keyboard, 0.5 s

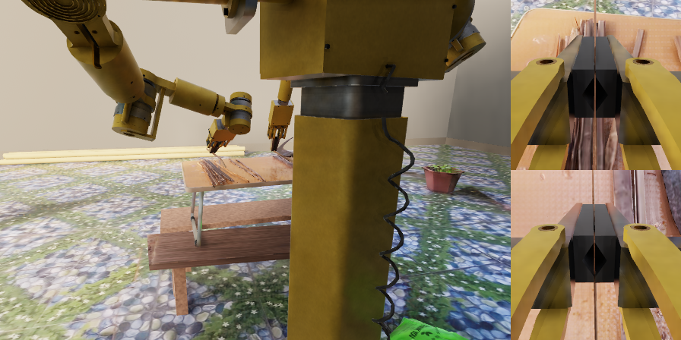R 82 212 1279, -12 86 49, 97 0 23, 1. L -169 199 1143, -34 51 79, 92 0 40, 1. Camera 272, 0 24 97, 100 0 0

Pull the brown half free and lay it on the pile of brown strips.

R> a3 f7 s1 x1 L> f8 s2 x1
